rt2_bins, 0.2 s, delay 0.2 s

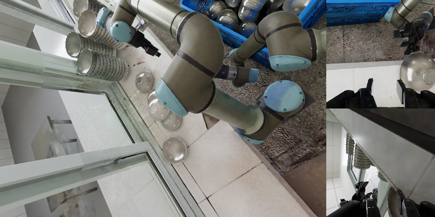R 405 455 -32, 70 57 43, -51 82 -25, 33. L 554 518 127, -31 0 -95, -95 1 31, 42. Camera -61 319 879, 40 40 -83, -54 -63 -56

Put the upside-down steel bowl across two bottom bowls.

0 125 125 135 171 190 166 0 88 150 117 126 108 120 0
